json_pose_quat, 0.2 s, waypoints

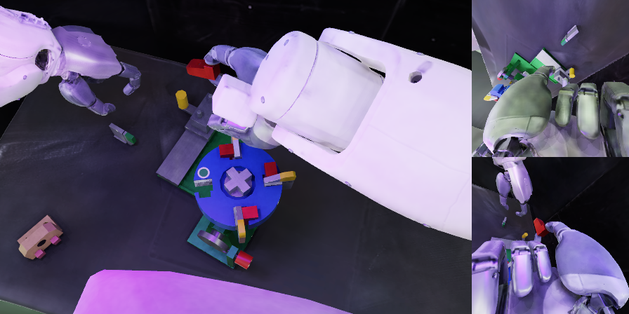R 490 110 353, 42 88 -22, 20 15 97, 20, tips -42 -79 197, -39 -106 197, -21 -75 99, -2 -79 92, 15 -87 82. L 501 296 188, -4 -3 -100, 95 -31 -2, 30, tips -47 78 197, -45 117 198, -20 75 102, 0 77 96, 19 83 84. Camera 187 3 796, 38 9 -92, 24 -97 0
{"right": {"position": [0.490, 0.110, 0.353], "rotation": [0.100, 0.215, 0.752, 0.615], "gripper": 0.020, "thumb": [-0.042, -0.079, 0.197], "index": [-0.039, -0.106, 0.197], "middle": [-0.021, -0.075, 0.099], "ring": [-0.002, -0.079, 0.092], "little": [0.015, -0.087, 0.082]}, "left": {"position": [0.501, 0.296, 0.188], "rotation": [0.003, 0.808, 0.589, -0.025], "gripper": 0.030, "thumb": [-0.047, 0.078, 0.197], "index": [-0.045, 0.117, 0.198], "middle": [-0.020, 0.075, 0.102], "ring": [0.000, 0.077, 0.096], "little": [0.019, 0.083, 0.084]}}

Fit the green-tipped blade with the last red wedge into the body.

{"right": {"gripper": 0.000}, "left": {"position": [0.501, 0.301, 0.175], "rotation": [0.002, 0.810, 0.586, -0.018], "gripper": 0.029, "thumb": [-0.047, 0.077, 0.198], "ring": [0.000, 0.077, 0.095]}}
